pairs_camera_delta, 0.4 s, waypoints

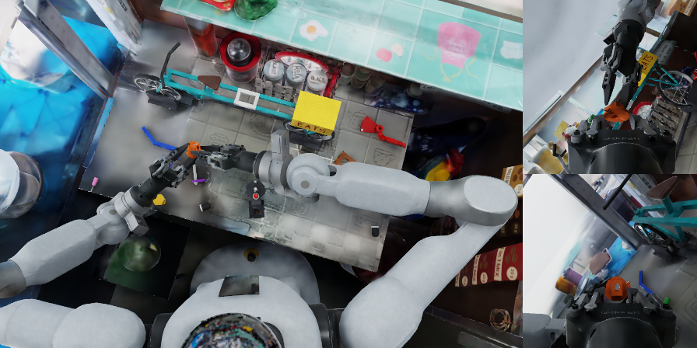R -156 -60 1003, -88 -22 42, 47 -36 81, 36. L -175 -61 1018, 74 -65 -15, 49 38 78, 43. Camera 1182, 0 -18 -98

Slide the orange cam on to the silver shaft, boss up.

R: position x=-4 y=-2 z=+3 rotation rx=-0.3 ry=+0.0 rz=+0.2 grip=-33 | L: position x=+0 y=+0 z=+0 rotation rx=+0.0 ry=+0.0 rz=-0.1 grip=-13
